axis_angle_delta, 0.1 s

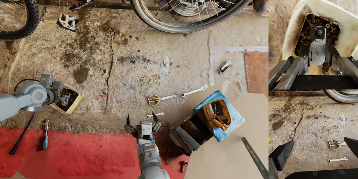R 422 -201 235, 81 14 -57, 16 -99 -2, 101. L 497 184 75, 14 -7 -99, -12 -99 5, 26. Camera 322 -163 1028, 25 -1 -97, 4 -100 2

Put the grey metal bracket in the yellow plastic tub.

left position: 0.3 0.1 -0.6; rotation: 0.52 -0.85 0.07 0.3; gripper: 0.0
